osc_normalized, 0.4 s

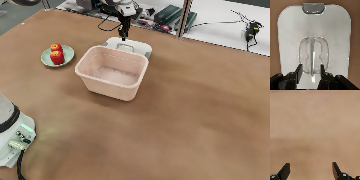R 586 -546 484, 6 0 -100, 1 -100 0, 87. L 702 301 106, 0 0 -100, -100 -3 0, 42. Camera -137 -78 728, 59 22 -78, 36 -93 1

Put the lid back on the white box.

[0.000, 0.000, 0.000, 0.000, 0.000, 0.000, -0.99, 0.011, -0.006, -0.273, 0.002, 0.003, 0.013, 0.04]
